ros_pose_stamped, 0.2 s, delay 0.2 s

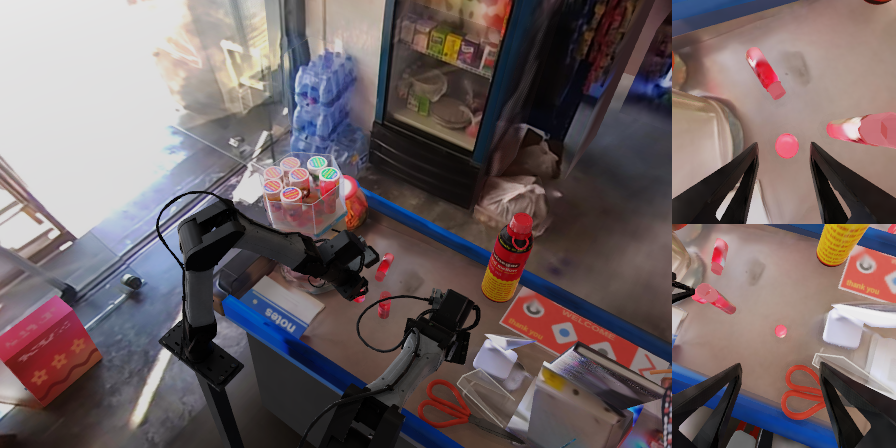R 296 -204 143, 50 20 -84, 37 -93 0, 85. L 369 55 60, 55 -18 -81, -30 -95 1, 55. Camera -332 -415 1198, 54 41 -74, 61 -79 0
right_pose: {position: {x: 0.2961, y: -0.2036, z: 0.1431}, orientation: {x: -0.942, y: -0.181, z: -0.278, w: 0.053}}
right_gripper: {position: 0.0848}
left_pose: {position: {x: 0.3687, y: 0.0547, z: 0.0601}, orientation: {x: 0.942, y: -0.142, z: 0.301, w: 0.048}}
left_gripper: {position: 0.0554}

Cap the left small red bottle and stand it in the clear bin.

right_pose: {position: {x: 0.2958, y: -0.1972, z: 0.1548}, orientation: {x: -0.935, y: -0.182, z: -0.298, w: 0.059}}
right_gripper: {position: 0.0856}
left_pose: {position: {x: 0.3668, y: 0.0538, z: 0.0532}, orientation: {x: 0.942, y: -0.149, z: 0.298, w: 0.047}}
left_gripper: {position: 0.0550}
